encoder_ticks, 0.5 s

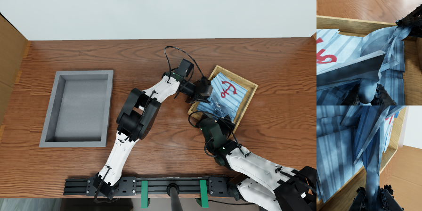R joints 33 77 16 8 53 -50, 270 -241 71, 71 -50 -49, 47 -17 86, 11. L joints -34 144 107 -26 64 62, 361 -171 66, -33 -86 -38, -93 36 -2, 12. Camera 64 35 799, 35 3 -94, 1 -100 -3
2420,2928,2226,2140,2653,1476,11,1659,3683,3260,1753,2779,2754,12

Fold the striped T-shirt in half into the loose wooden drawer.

2416,2922,2219,2144,2651,1470,0,1658,3683,3228,1783,2798,2723,0
